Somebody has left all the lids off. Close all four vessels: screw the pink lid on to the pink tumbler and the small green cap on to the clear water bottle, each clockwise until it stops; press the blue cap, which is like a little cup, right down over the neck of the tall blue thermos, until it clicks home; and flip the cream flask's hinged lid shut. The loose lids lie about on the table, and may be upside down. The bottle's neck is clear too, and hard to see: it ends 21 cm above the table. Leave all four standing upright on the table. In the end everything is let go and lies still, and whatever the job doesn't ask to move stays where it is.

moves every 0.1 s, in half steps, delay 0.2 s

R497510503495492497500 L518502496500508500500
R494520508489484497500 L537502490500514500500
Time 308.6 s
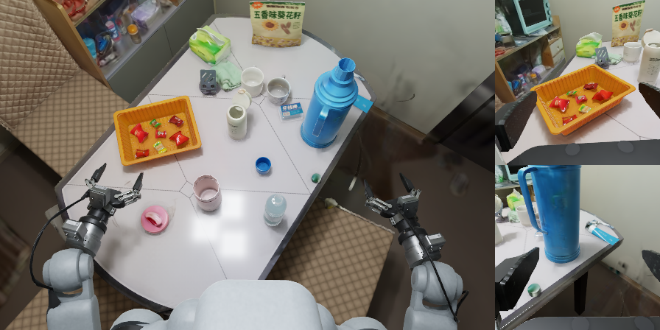C569 R596735335481526595598499520101e598742178 L421733341523527593597501476100e412745185

R495542516477472493500e615432536 L570506481497526499500e456458487
R493554523469462489500e650400559 L599510474497536497500e440446490
R492564521463454485500 L615516465496542499492
R492566521461452483500 L620518461496542499492
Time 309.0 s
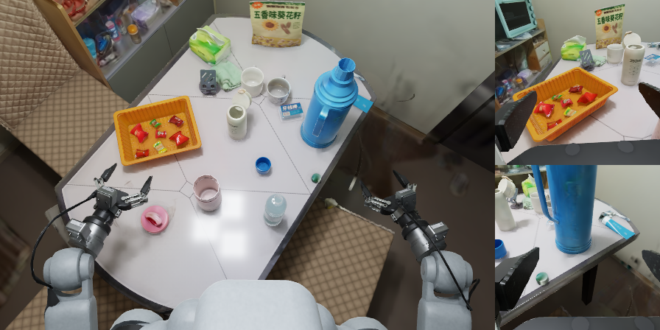C569 R592741338465540585592498539101e613731186 L434733338539527588591500459100e407741185

R488554523463454476492e621350627 L620516461497540499484
R486544521464456474492e601326642 L621516458498540501487e449468523
R475542514465454469484 L622516456498538501491e447468530
R477542514467454464484 L623518451498536501500
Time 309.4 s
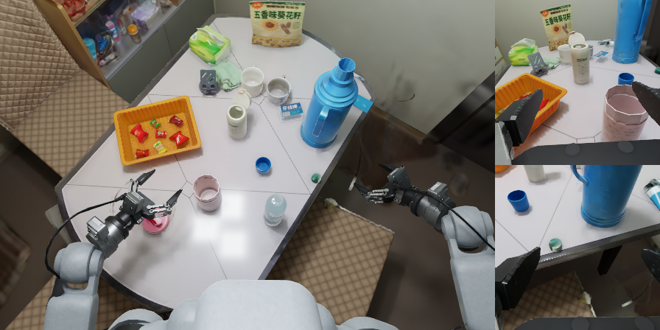C569 R587751342448565555573500569095e637702210 L458736330562528573577499436084e397735187

R469536514472456461484 L623522451498536501500
R464536514474458458484 L621524452498536501500
R453542509475458456484 L619530453500534500500
R446544514479458454484 L617534453500534500500
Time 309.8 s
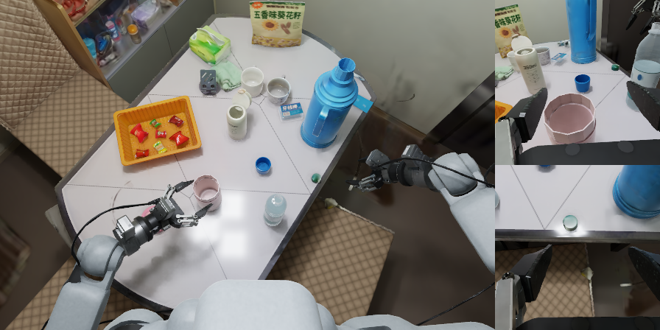C569 R580758344456587524547500588074e639667244 L481741321578530556559498419082e389732196

R434550517483460455486e387414663 L609540460500530500500
R431556520487464454491e369434654 L602544465501528502500
R447548513493474465500 L575536473500522500500
R461536509494482477500 L551524483500514500500
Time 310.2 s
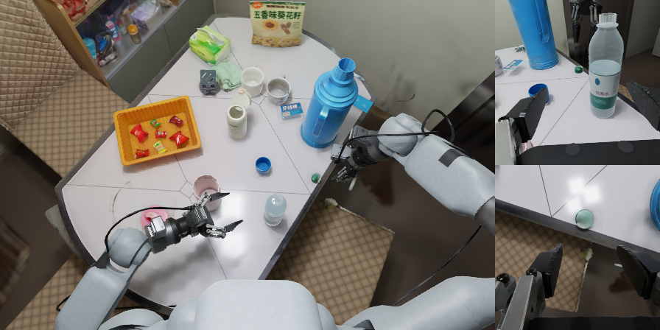C569 R568767348483599503521500598056e622649273 L503748313587530538540500408082e386735208

R485518505498492488500 L523512494500506500500
R493504504e479490513 L510504497
Re492492502
hold
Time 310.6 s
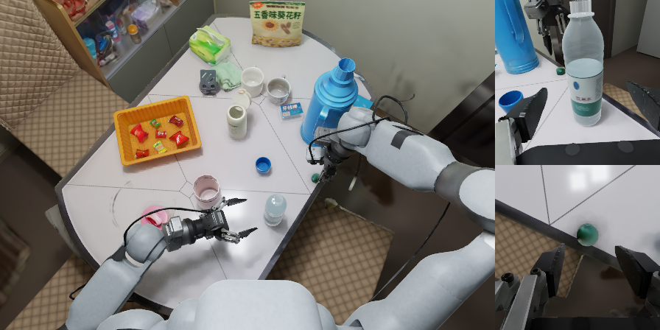C569 R563772349493600500514500599055e609645286 L509752311590530532534500406082e387739214

hold
hold
R498508501
R496518501
R493536498
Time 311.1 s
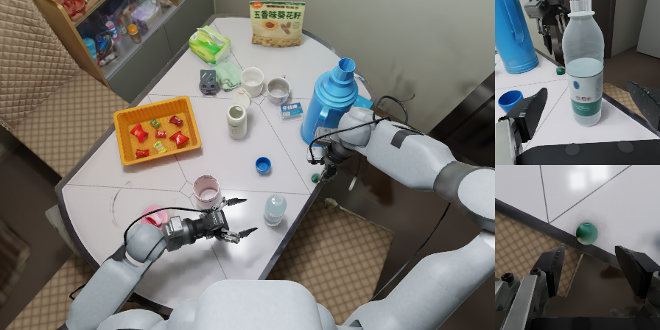C569 R563772350494600501513500599055e608645287 L510752311590530532534500406082e387739214

R491548499e479512526
R491552497e475510527
R499552496
R501538497
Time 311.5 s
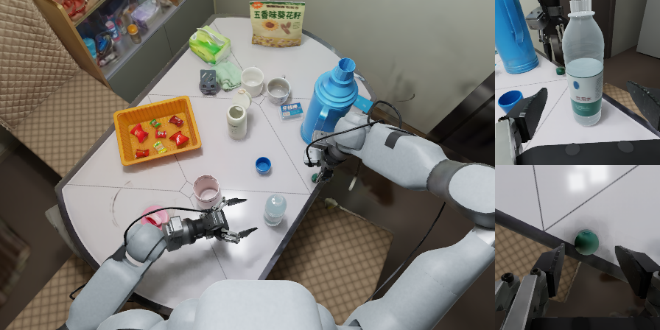C569 R561780350493600501513500599055e606647289 L510752311590530532534499406082e387739214

R499526498
R500512500498500501492
R499506498498500501492e484490507
R500502500500500500484e485488505
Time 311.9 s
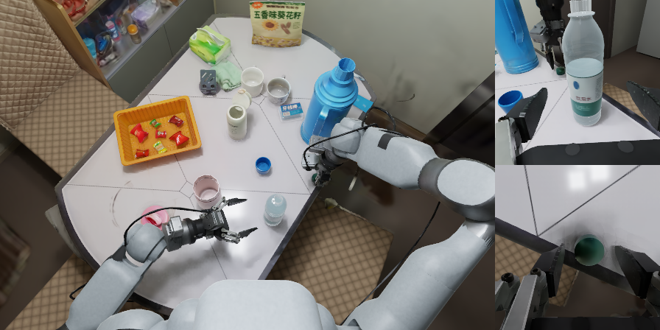C569 R561785349493600500513501599053e604649292 L510752311590530532534499406082e387739214

R505500503502500499484
R502500499500502500484
R501500497500500500484
R499500498500500500484
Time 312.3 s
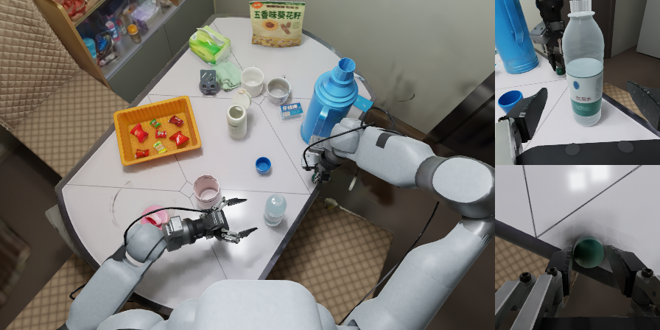C569 R562785349493600501514500599033e603648293 L510752311590530532534499406082e387739214

R498500501500500500484
R500500500500500500492
R500500500500500500492
R500486500500500500495 L509502503
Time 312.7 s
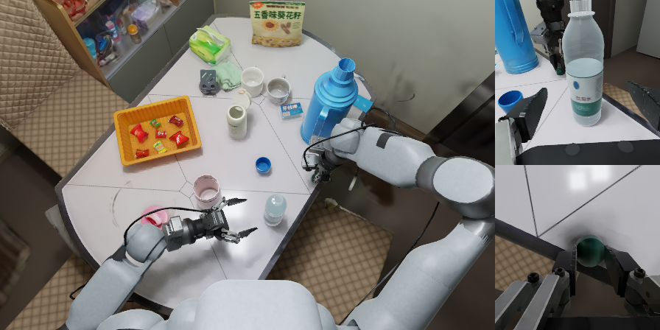C569 R561786349493600500513501599030e603647293 L510752311590530532534499406082e387739214

R500472500500498500495 L518506505
R492440502504486494495 L537512509
R489416504508474487508 L549516514
R474394504515458482500e453412467 L554516516
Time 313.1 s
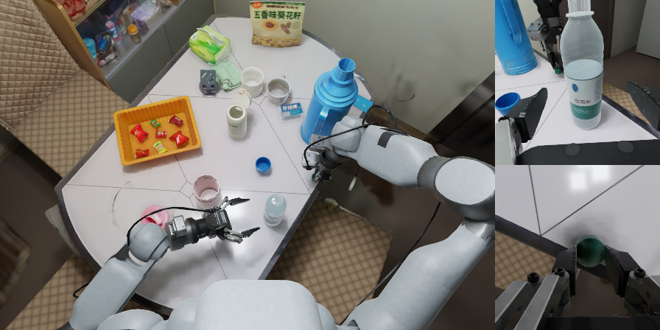C569 R562780349495600501510500599030e601642290 L513753311590530532534500406082e390742217

R471388501517446480500 L552516519
R468390492517440480500 L550516519500500500495
R465396490517440482500 L548516518500500500495
R459406484517438488500 L536512514500500500495
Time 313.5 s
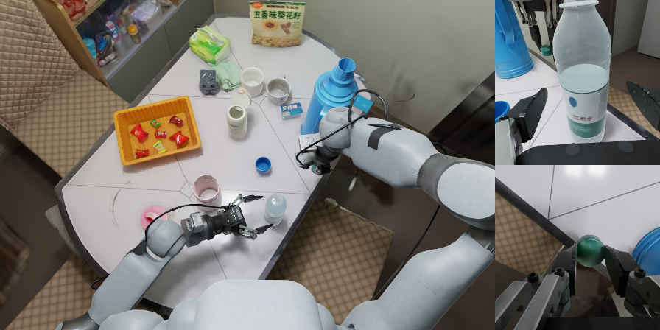C569 R556759350506599512474490596030e595628283 L524756315590530532534500406081e397750222

R454414481514438491500e505454437 L524508509500500500495
R452426469509438495500 L510506505500500500495e498500513
R446432463506436498500 L501504504500498500495e490494509
R447442452498436501500 L496504501501498502495
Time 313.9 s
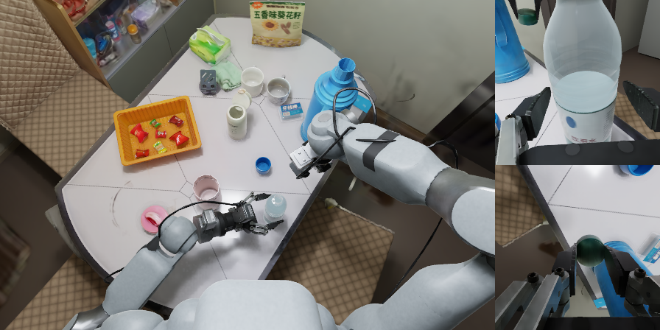C569 R547741347505597524434485574030e593617272 L529758316590530532533499406074e401753226

R444450445492436501500 L498500501501500502495
R443458434485440499500 L500498500500500500495
R440462425478442497500 L500498500500500500495
R441466422472448492500e482502521 L499500498500500500495
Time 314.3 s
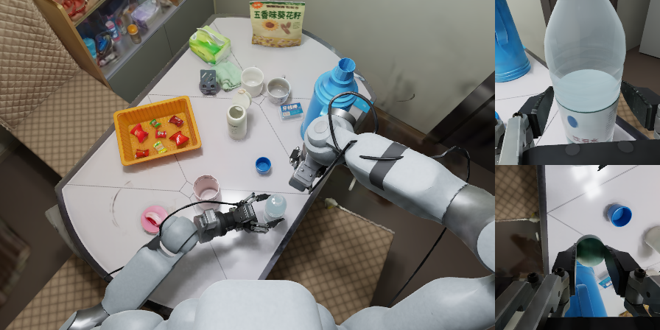C569 R536732335495598517408488538030e594615266 L529758317590530532534500406067e400753227

R442468424472454490500e470504537 L499500498500500500495
R452478442477466493500 L500500500500500500495e490492508
R466484461485478492500 L500500500500500500495e489492510
R486492483492490496500 L500500500500500500495
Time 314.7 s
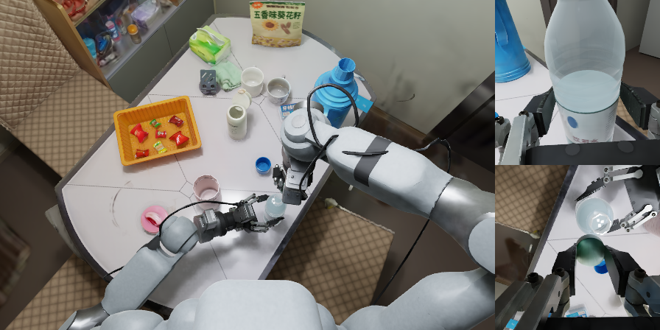C569 R525726318498600496400499508030e591614269 L529758317590530532534499406061e399752227

R492498496e506512513 L500500500500500500495
Re514514510 L500500500500500500495
L500500500500500500495
L500500500500500500495
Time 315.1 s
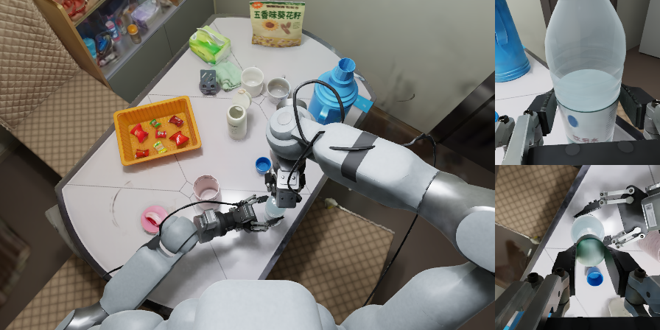C569 R524725316500600493400501503030e588614271 L529758317590530532534500406058e398752228

L500500500500500500508
hold
hold
hold
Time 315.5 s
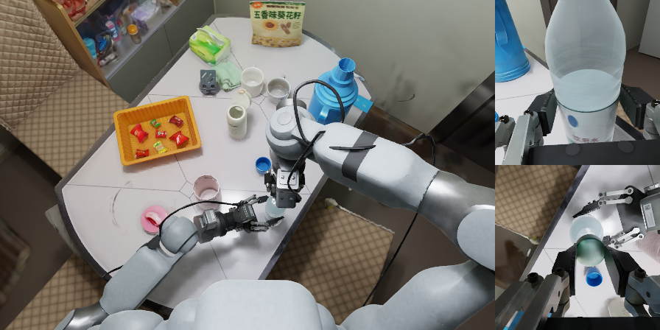C569 R523725316500600493400501503030e589615272 L529758317590530532534500406058e398752228

R501508502500500500490
R499516503
R497528499
R499536498e513524527
R503538495e516528529
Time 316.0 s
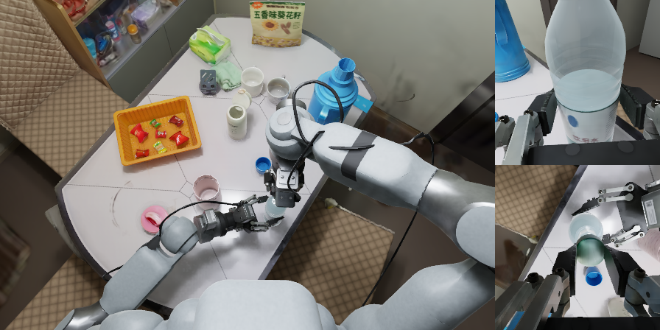C569 R523727317500600494400500504030e589617274 L529758317590530532534500406058e398752228

R499534492
R498526494
R501522497500504500490
R501514497500524500490
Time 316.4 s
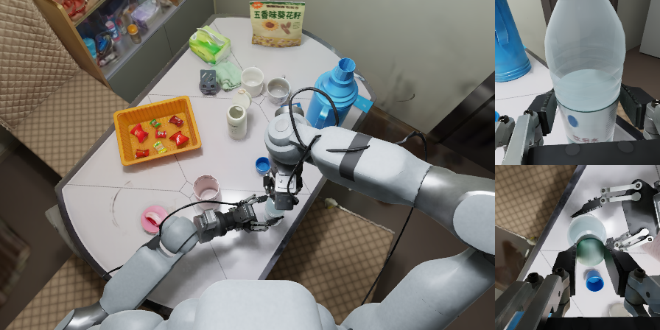C569 R523734317500600493400500503030e591620277 L529758317590530533534500406058e398752228

R501508497499542498490e503500497
R501506497499566498490e505494490
R501504497500582500490
R504504499500588500490
